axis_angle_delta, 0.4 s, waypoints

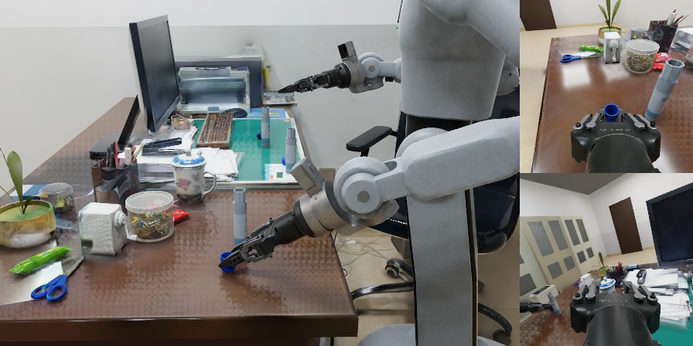R 395 -96 237, 61 78 -11, 73 -61 -30, 43. L 315 445 23, 82 7 -57, 9 -100 0, 27. Camera -62 1186 488, 36 -87 -34, -92 -38 -1

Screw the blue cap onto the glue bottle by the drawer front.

right position: 1.0 2.7 0.0; rotation: 0.67 -0.25 0.70 4.7; gripper: 4.2
left position: 0.1 0.2 4.4; rotation: -0.99 -0.04 -0.16 3.4; gripper: 0.0
